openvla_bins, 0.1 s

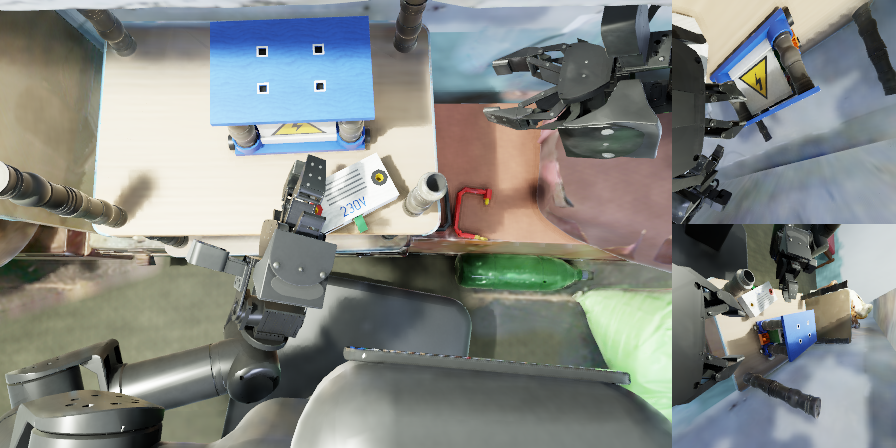R 213 -177 570, -79 -11 60, 25 -96 15, 60. L -40 -81 618, 23 -97 6, 43 4 -90, 33. Camera 730, 0 -16 -99

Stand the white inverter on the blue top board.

128 128 128 128 128 128 146 128 131 130 131 115 142 178
